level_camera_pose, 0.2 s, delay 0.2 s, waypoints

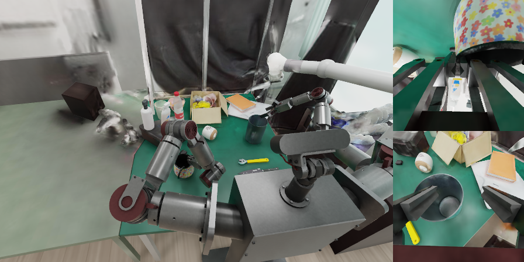R 445 797 1007, -57 71 42, 59 0 81, 81. L -50 912 719, -41 63 66, -83 3 -55, 6. Camera 1004, -1 69 72, 100 1 0
R611699502443571542559500581081 L487728430459563566417503445006

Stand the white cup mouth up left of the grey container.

R611700501444572541559500581081 L487729430458563565417503444042
